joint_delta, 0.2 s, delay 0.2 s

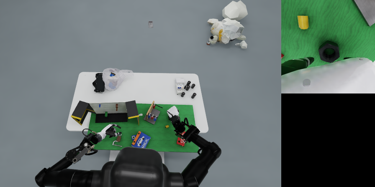R joints 58 -40 2 81 -114 19 -23, 474 -274 81, 0 0 -100, 91 43 0, 59, tips -57 103 188, -61 181 203, -63 120 151, -83 124 141, -103 129 132. L joints -4 47 -56 -126 41 14 37, 307 127 220, 18 -98 -11, 82 21 -54, 43, tips 35 107 188, 38 185 198, 43 126 147, 64 131 139, 85 135 132. Camera 34 -18 1286, 47 1 -88, 4 -100 1

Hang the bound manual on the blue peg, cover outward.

R500500500500500500500499t500501500i500499500 L544489475481241612538495t500501500m500500500
